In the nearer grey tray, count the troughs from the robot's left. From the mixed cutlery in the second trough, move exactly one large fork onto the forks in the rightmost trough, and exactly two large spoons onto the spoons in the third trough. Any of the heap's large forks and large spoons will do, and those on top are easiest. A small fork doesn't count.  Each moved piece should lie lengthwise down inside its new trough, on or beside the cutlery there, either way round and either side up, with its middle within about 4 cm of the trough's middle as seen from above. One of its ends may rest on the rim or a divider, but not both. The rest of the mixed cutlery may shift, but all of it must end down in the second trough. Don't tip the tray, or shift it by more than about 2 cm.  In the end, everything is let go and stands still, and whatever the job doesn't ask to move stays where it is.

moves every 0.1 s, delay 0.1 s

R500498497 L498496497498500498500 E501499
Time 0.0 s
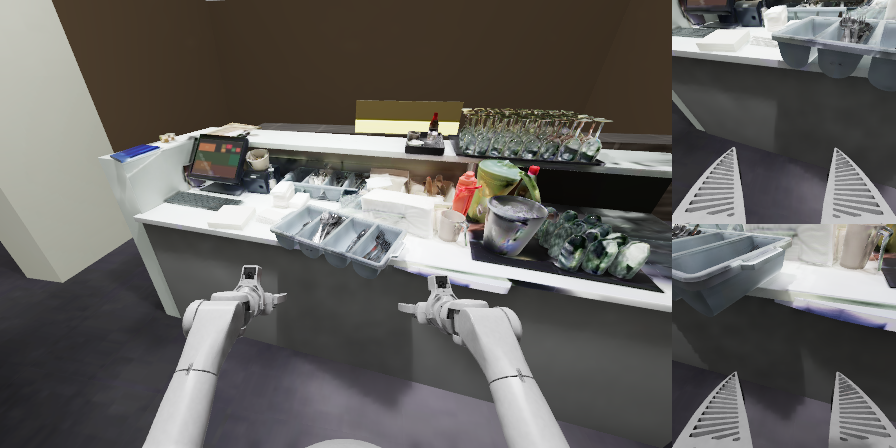C530 R566665408503564577600498498119e554603263 L440661409494563578600507503119e437603265 E500530

R500495494501500500500 L496492494496501496500
R500492486503500500500 L493483490493501493500
R500490480504500500500 L491478486490501491500
R500486475505500500500 L489472483489500491500
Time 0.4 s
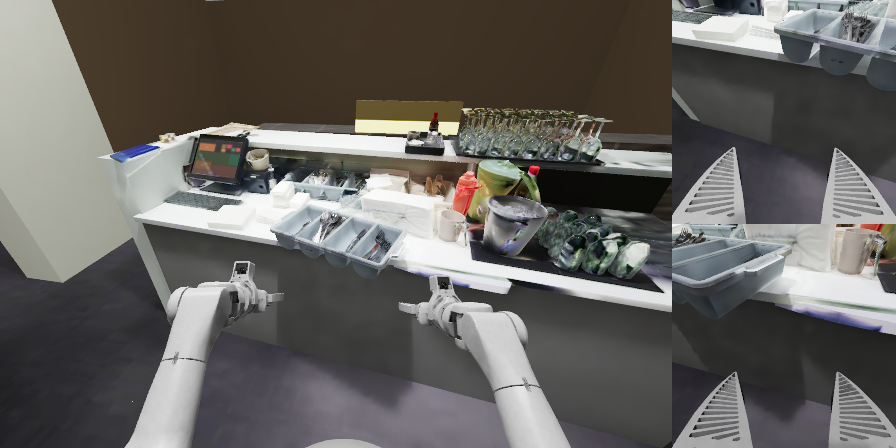C530 R566662404503560580600498498119e554604257 L438657403501571571600498502119e433601268 E500530

R500483472506500500500 L486470480491500492500
R500491480504500500500 L492479491493500496500
R500490478504500500500 L481477482489498497500e424456516
R500482473506500500500 L474469472484496496500e425447522
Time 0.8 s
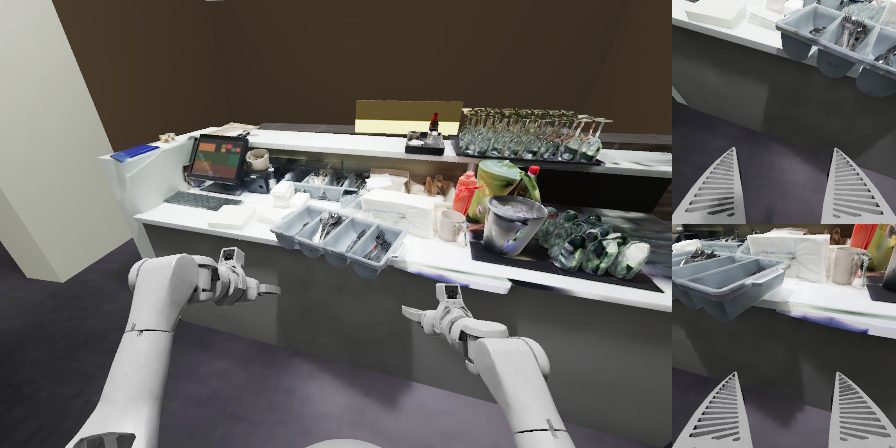C530 R566656396503555584600497498119e554605243 L438650401507575565599489502119e422595273 E500530

R500479466508500500500 L468460464480492497500e391397523
R500480464507500500500 L463451456477490498500e378347527
R500482465507500500500 L450450447474483501500e384310531
R500482467507500500500 L430457432468475503500e402285533
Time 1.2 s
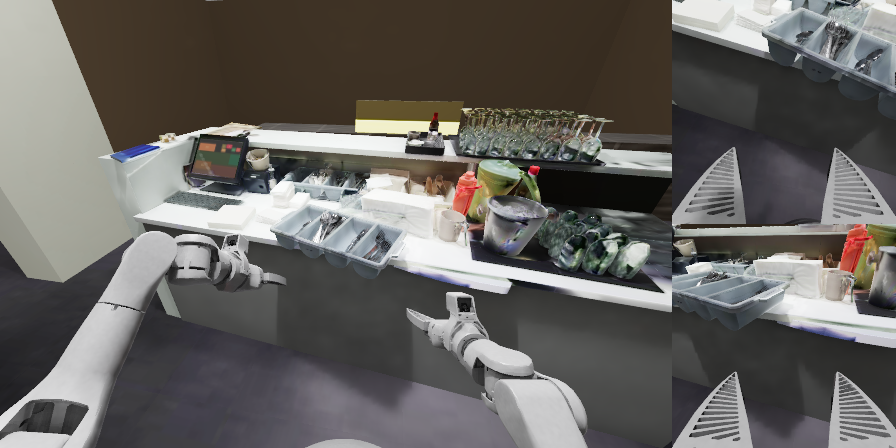C530 R566646384503545589600497498119e554603227 L448637403515575564599487492119e405578281 E500530

R500486471505500500500 L404472420463466507500e426274532
R500487475504500500500 L371482413461456511500e452276524
R500491483503500500500 L352491416463450512500e472298512
R500494488 L348493421467448511500e486322503
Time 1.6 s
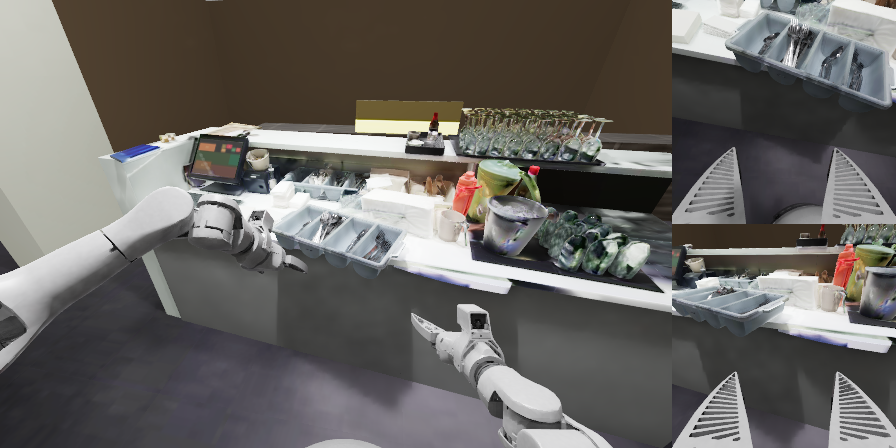C530 R566641375503540592600497498119e554600216 L460627399515581557599492486119e394549293 E500530

R500497494 L351495428471449508500e489354493
R500499497 L357494437476452507500e491382485
L369491447481456505500e491408479
L389486460486462504500e491432477
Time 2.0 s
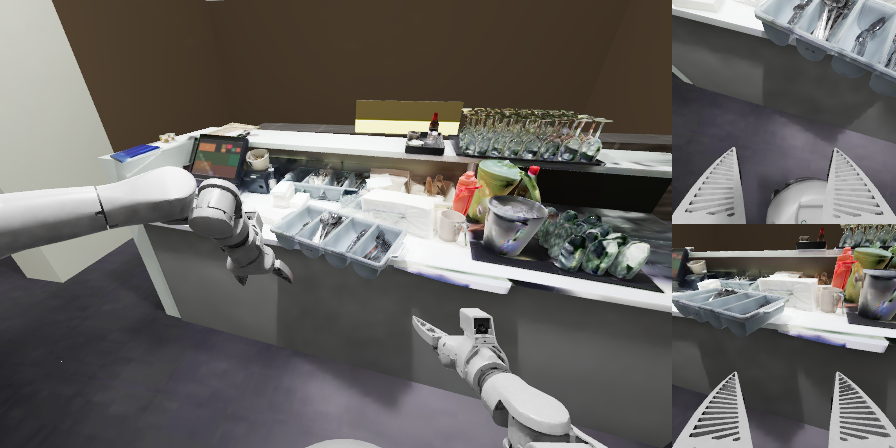C530 R566640373503539592600497498119e554598212 L446629388500590543600499503119e392523298 E500530

L421481476493472502500e492455480
L461477498500485500500e495476487
L491484508503496500500
L499495503
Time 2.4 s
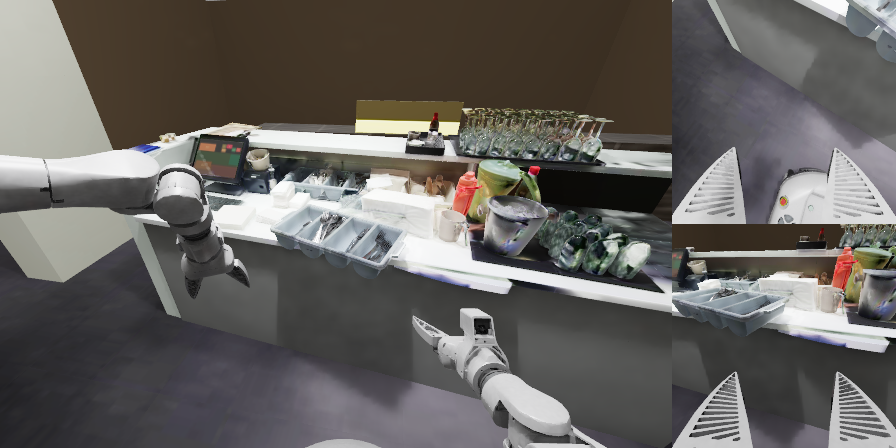C530 R566640373503539592600497498119e554598212 L424625379487593533595502531119e390508294 E500530

hold
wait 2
B505502496
B509503491
B514505487
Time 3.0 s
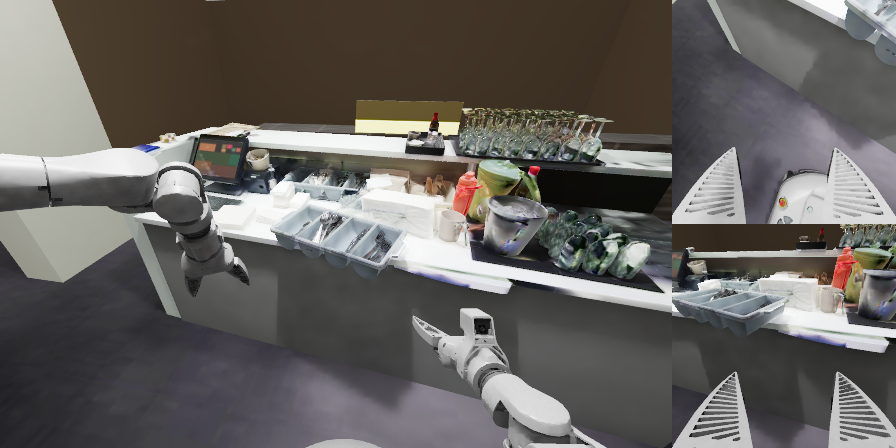C530 R566640373503539592600497498119e554598212 L424624379487593533595503531119e390508294 E500530

B518506485
B520508484
B521508484
B521508484
